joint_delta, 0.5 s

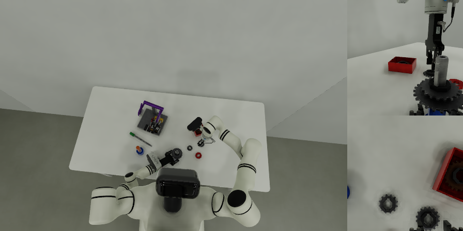R joints 58 94 -136 -66 66 76 1, 350 -181 39, 0 0 -100, 69 -72 0, 37. L joints 9 -123 125 56 -133 -37 140, 269 -17 24, 53 -77 -35, -82 -57 0, 43. Camera 19 3 1282, 38 0 -92, 3 -100 1

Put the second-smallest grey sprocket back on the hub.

R503537490559489471476501
